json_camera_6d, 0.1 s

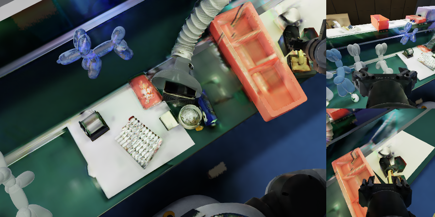R 478 -230 1187, 6 -28 96, 98 19 -1, 56. L -455 372 861, -16 -55 82, 98 -18 7, 102. Camera 1233, 0 -33 -94
{"right": {"position": [0.478, -0.230, 1.187], "rotation": [0.180, -0.942, -0.282, 0.982, 0.189, -0.005], "gripper": 0.056}, "left": {"position": [-0.455, 0.372, 0.861], "rotation": [-0.111, -0.812, -0.572, 0.981, -0.181, 0.066], "gripper": 0.102}}

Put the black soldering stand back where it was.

{"right": {"position": [0.495, -0.236, 1.200], "rotation": [0.179, -0.947, -0.266, 0.980, 0.196, -0.040], "gripper": 0.056}, "left": {"position": [-0.455, 0.372, 0.861], "rotation": [-0.111, -0.812, -0.572, 0.981, -0.181, 0.066], "gripper": 0.102}}
